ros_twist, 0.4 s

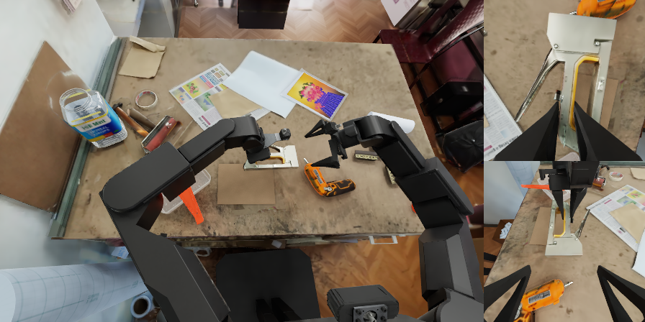R 581 -75 146, 0 77 -64, 100 -1 -1, 99. L 588 78 105, 0 -34 -94, -99 -12 4, 21. Base. Camera 292 190 765, 39 -6 -92, -7 -100 4

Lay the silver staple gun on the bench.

right_twist: {linear: {x: 0.001, y: 0.001, z: 0.002}, angular: {x: 0.00, y: 0.00, z: 0.00}}
right_gripper: {position: 0.099}
left_twist: {linear: {x: 0.003, y: -0.010, z: 0.017}, angular: {x: -0.02, y: -0.03, z: -0.01}}
left_gripper: {position: 0.000}
cmd_vel: {linear: {x: 0.000, y: 0.000}, angular: {z: 0.000}}
